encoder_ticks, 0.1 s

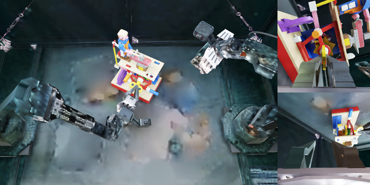R joints -41 -34 40 0 45 -1, 193 -236 231, 40 48 -78, -78 62 -2, 37. L joints -7 40 17 -72 -78 139, 142 -23 100, 88 -47 -2, -12 -26 96, 6. Camera -313 -21 961, 45 -1 -89, -1 -100 1
1585,1656,2507,2053,2562,2032,37,1971,2499,2242,1223,1155,3628,6

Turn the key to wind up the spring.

1585,1656,2507,2053,2562,2032,37,1972,2499,2242,1216,1152,3624,0
